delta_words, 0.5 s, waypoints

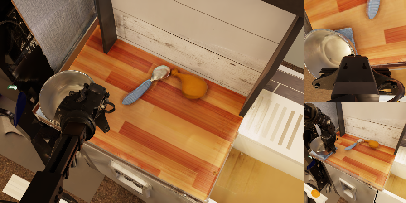R -125 712 252, -18 96 20, 70 27 -66, 4. Camera 767, 0 93 37, 100 0 0

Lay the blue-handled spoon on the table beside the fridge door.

R left 2 down 6 near 1 tipnear 1 open 19
